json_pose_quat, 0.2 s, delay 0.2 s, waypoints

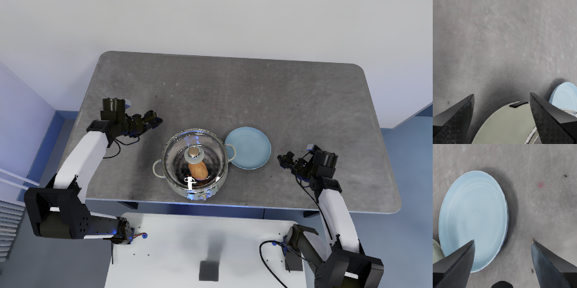R 283 -269 99, 60 37 -71, -23 -77 -59, 52. L 382 219 161, 52 -46 -72, 12 -80 59, 54. Camera -30 -11 902, 42 0 -91, 4 -100 2
{"right": {"position": [0.283, -0.269, 0.099], "rotation": [0.267, -0.902, 0.207, -0.270], "gripper": 0.052}, "left": {"position": [0.382, 0.219, 0.161], "rotation": [0.285, 0.918, 0.140, 0.238], "gripper": 0.054}}

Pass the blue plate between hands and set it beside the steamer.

{"right": {"position": [0.296, -0.264, 0.080], "rotation": [0.280, -0.927, 0.209, -0.134], "gripper": 0.037}, "left": {"position": [0.423, 0.188, 0.148], "rotation": [0.280, 0.936, 0.165, 0.135], "gripper": 0.044}}
